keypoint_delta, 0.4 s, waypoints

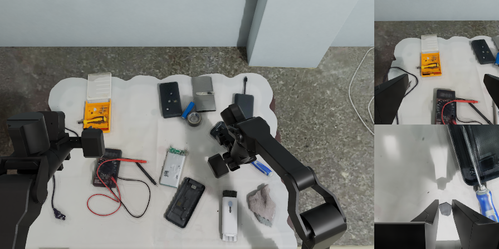R 150 882 309, -1 100 2, 90 0 44, 12. L -277 631 305, -1 63 77, 100 1 0, 86. Camera 924, 0 89 45, 100 0 0

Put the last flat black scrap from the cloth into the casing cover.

R509458561511500506489500496 L500500500505500500496500500
